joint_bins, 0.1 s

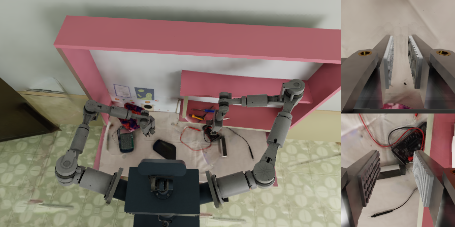R joints -1 49 2 -111 85 73 2, 367 -277 239, 12 -2 -99, 99 -11 12, 34. L joints 9 80 4 -86 -80 65 42, 401 132 49, 1 0 -100, -73 69 -1, 15. Camera -163 -26 1438, 47 1 -89, 3 -100 0

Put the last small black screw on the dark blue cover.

128 128 128 128 128 128 128 114 131 124 128 132 128 126 130 51
